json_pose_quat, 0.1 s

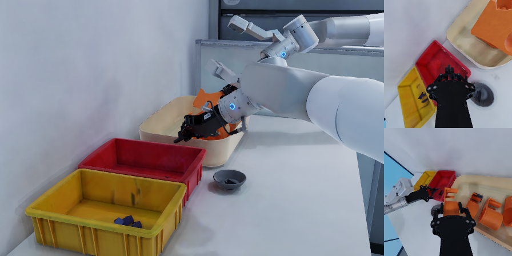R 581 -167 180, 62 59 -51, 48 -80 -35, 48. L 630 4 118, 77 -26 -58, -56 -71 -42, 8. Camera 339 814 453, 30 -89 -35, -95 -32 0
{"right": {"position": [0.581, -0.167, 0.180], "rotation": [0.276, -0.855, -0.149, -0.413], "gripper": 0.048}, "left": {"position": [0.630, 0.004, 0.118], "rotation": [0.051, -0.806, 0.376, -0.454], "gripper": 0.008}}

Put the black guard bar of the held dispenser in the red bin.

{"right": {"position": [0.608, -0.154, 0.176], "rotation": [0.232, -0.890, -0.127, -0.371], "gripper": 0.004}, "left": {"position": [0.645, 0.007, 0.102], "rotation": [0.024, -0.841, 0.302, -0.448], "gripper": 0.000}}
